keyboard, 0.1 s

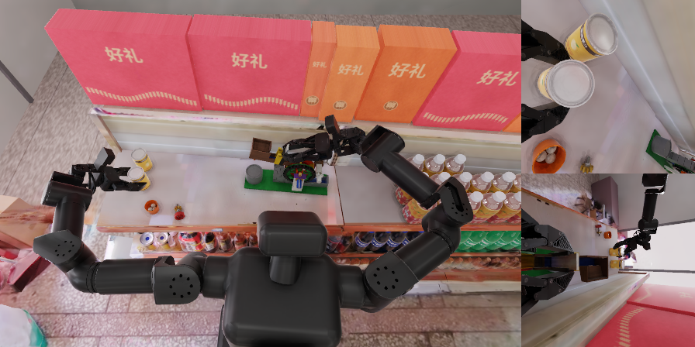R 101 885 638, -92 40 8, 8 0 100, 34. L -474 1047 618, 56 72 41, 58 0 -81, 59. Camera 1088, 1 85 53, 100 -1 0

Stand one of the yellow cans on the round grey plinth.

R> x11 L> d3 r11 s2 k1 x12
